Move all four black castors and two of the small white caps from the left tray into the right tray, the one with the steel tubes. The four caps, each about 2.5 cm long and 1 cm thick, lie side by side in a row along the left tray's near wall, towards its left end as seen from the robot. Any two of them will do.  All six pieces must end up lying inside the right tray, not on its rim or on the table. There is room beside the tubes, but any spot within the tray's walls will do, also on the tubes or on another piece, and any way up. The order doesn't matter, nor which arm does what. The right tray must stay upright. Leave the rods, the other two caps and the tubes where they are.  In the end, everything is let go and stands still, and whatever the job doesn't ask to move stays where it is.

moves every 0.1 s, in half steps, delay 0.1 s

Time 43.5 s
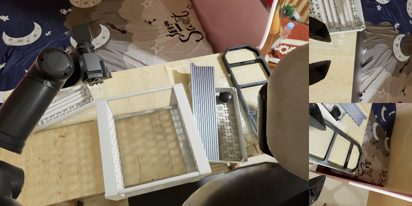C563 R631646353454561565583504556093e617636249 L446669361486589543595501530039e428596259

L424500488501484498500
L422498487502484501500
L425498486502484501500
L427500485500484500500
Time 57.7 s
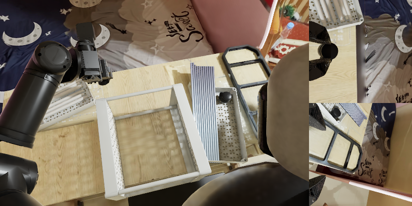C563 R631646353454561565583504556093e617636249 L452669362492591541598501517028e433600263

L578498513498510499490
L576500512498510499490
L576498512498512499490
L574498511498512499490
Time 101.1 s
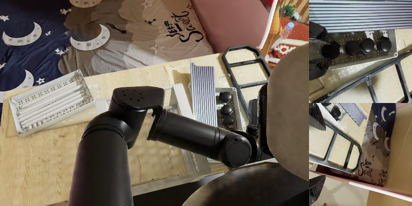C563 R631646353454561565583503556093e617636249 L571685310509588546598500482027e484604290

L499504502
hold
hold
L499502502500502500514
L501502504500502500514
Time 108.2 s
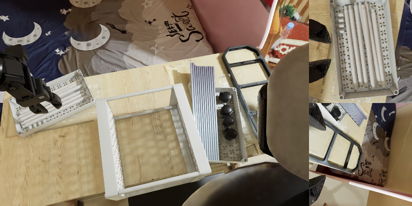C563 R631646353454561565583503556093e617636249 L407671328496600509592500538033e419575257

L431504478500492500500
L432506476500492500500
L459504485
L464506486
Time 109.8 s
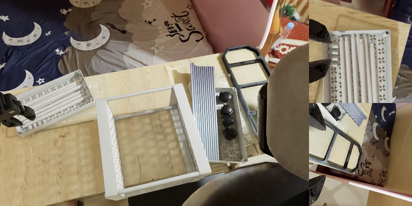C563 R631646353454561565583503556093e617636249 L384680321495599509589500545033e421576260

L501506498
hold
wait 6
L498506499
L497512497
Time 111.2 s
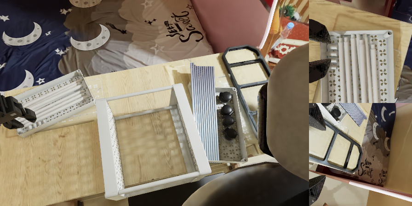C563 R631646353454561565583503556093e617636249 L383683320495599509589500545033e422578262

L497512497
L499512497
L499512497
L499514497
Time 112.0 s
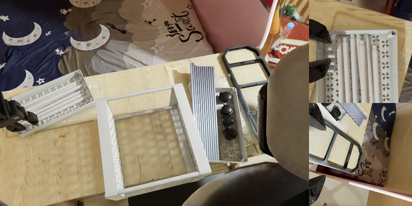C563 R631646353454561565583503556093e617636249 L383688319495599509589500546033e424580263

L500512500
L500510500
L501508498
L500508500
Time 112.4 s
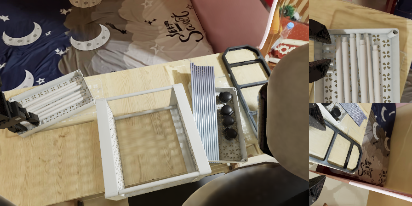C563 R631646353454561565583503556093e617636249 L383690319495599509589500546033e425581264

L500508500
L500508500
L499508497
L499508497
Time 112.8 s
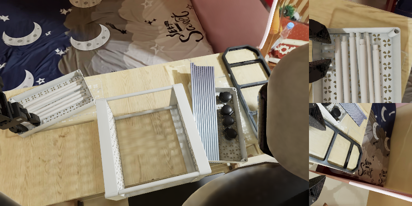C563 R631646353454561565583503556093e617636249 L383692319495599509589500546033e425582265

L500508500
L500500500
L500500500
L501498498
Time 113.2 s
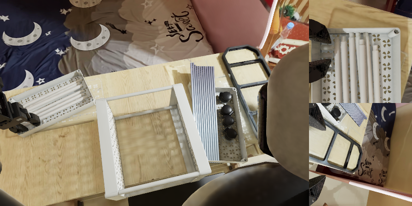C563 R631646353454561565583503556093e617636249 L383692320495599509589500546033e426583266

hold
L502496501
L502494501
L502496501501500498495
L501496503503498499495
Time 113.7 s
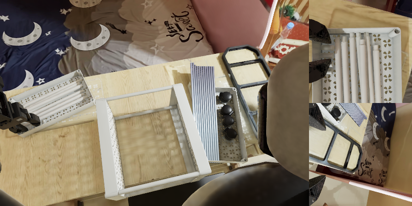C563 R631646353454561565583503556093e617636249 L383692319495599509589500546033e426583265

L498496499500498500493
L499496502500500500493
L501498503500500500493
L501498503500500500493
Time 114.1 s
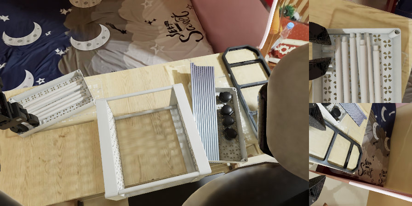C563 R631646353454561565583503556093e617636249 L383692319495599509589500546025e426582265

L501498503501500498493
L501498503503500499493
L500496500500500500493
L502496501500500500495
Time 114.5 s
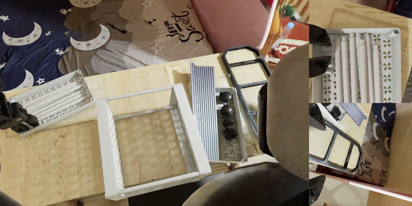C563 R631646353454561565583503556093e617636249 L383692319495599509589500546020e425582265

L501498503500500500495
L503484505502500501506
L501470504
L499448508
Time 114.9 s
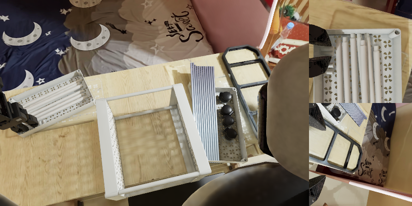C563 R631646353454561565583503556093e617636249 L383690319494599509589501546019e424581264

L499434510
L500454513
L501480509
L503496503
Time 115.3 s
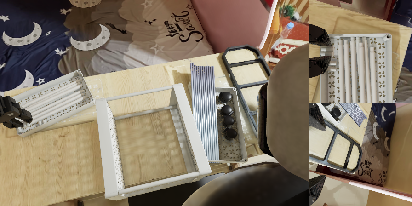C563 R631646353454561565583503556093e617636249 L382682320494599509589501546019e422577261

L503496503
L501496503
L501496503
L501496503
L501496503
L501496503
L501496503
L501496503
L501496503
L501496503
L501496503
L501496503
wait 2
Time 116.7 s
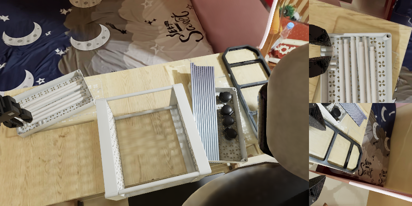C563 R631646353454561565583503556093e617636249 L382682320495599510589500546019e422577261

hold
L511482506
L522466509501502498500
L544468520503506499500
L559480525502508501500
L570490529501508498500
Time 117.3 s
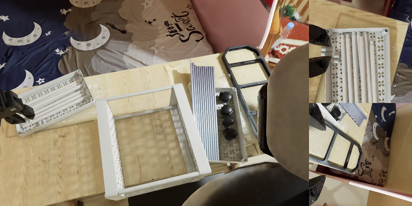C563 R631646353454561565583503556093e617636249 L388676322495599510589500545019e420575258

L569492527500508500500
L567492526500508500500
L570492525503508499500
L568492524502508501500
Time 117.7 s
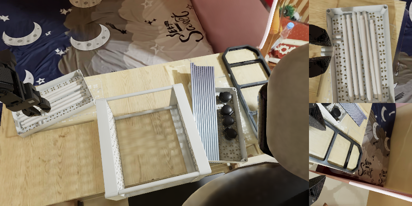C563 R631646353454561565583503556093e617636249 L402674328496599511592500540019e419575257

L570494523500508500500
L570494525500508500500
L572494525500508500500
L574494524500508500500
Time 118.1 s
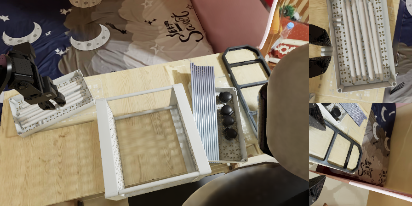C563 R631646353454561565583503556093e617636249 L415672333496599511593500536019e420576258

L572494523501508498500e509520511
L573496521501508498500e511522512
L577496523501508498500
L577496523500508500500
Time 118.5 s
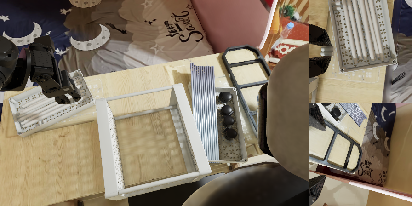C563 R631646353454561565583503556093e617636249 L428670337496599512595500531019e422578260

L575496520500508500500
L576496518500508500500
L574498518500510500500
L575498516500510500500
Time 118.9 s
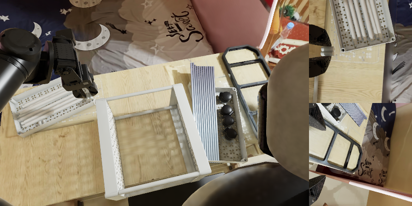C563 R631646353454561565583503556093e617636249 L443668342497599512597500526019e424580264

L575498516498508499500
L575498516498508499500
L574498518500508500500e527520528
L574496518500508500500e527520526
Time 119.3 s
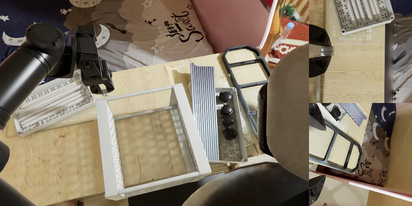C563 R631646353454561565583503556093e617636249 L457667345497599512598501521019e429582270

L579498517501508498500
L577498516501508498500
L577498514499508497500
L577498514498508499500
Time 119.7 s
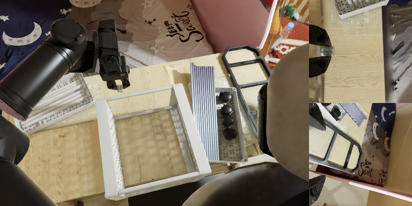C563 R631646353454561565583503556093e617636249 L471666349498599512599500516019e434584275

L573498515500506500500
L573498515500506500500
L572498513500508500500
L575498516500508500500
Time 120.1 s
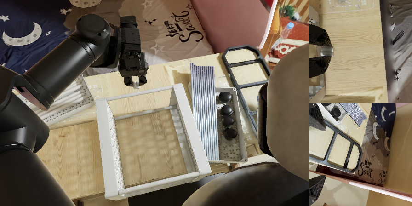C563 R631646353454561565583503556093e617636249 L486665352499599512599500511019e441585282

L573498515498506499500
L573498515498506499500e547486536
L571496515499506502500e549482537
L570496516501508503500
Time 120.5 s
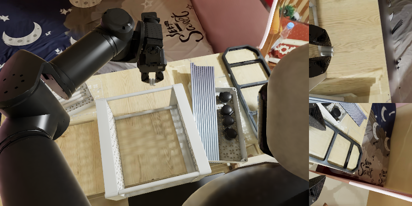C563 R631646353454561565583503556093e617636249 L500664355500599512600499506019e450585288

L571498515499508502500
L572498513500508500500
L573498509500508500500
L573500507500508500500
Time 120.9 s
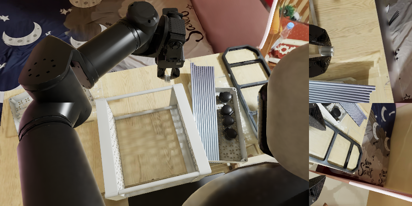C563 R631646353454561565583503556093e617636249 L515663358501599512600499501019e461583294

L573500503499508502500e556486522
L573500496500508500500e551486519
L570500493502510501500
L569502482502510501500
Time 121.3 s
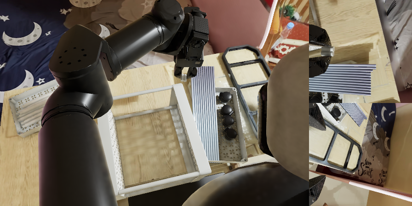C563 R631646353454561565583503556093e617636249 L529663358502599512600499495019e471582298

L569502476504510501500
L568504472504510501500
L564510458502510501500
L560510450503510499500
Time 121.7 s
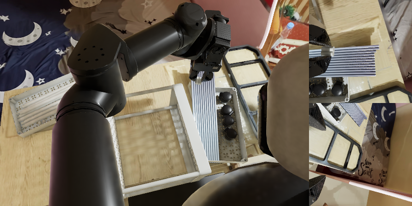C563 R631646353454561565583503556093e617636249 L542662353502599514599499489019e477582299

L557510447504510499500e504502499
L551510441504510499500e498500499
L544510436504510499500
L537510436504510499500
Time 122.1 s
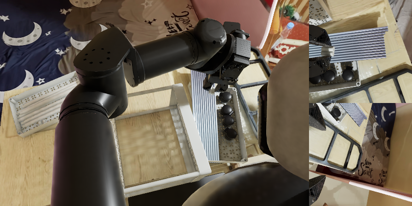C563 R631646353454561565583503556093e617636249 L553664343504598517598499483019e477584298

L532514433504510499500
L530514428504508499500
L528514427504508499500e495506496
L528514425504508499500e498502499
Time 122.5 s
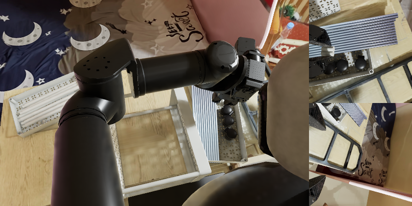C563 R631646353454561565583503556093e617636249 L560665331506598521597499477019e476588297

L523512428506510500500
L525512428504510499500
L527514424503508499500
L527516424504508499500
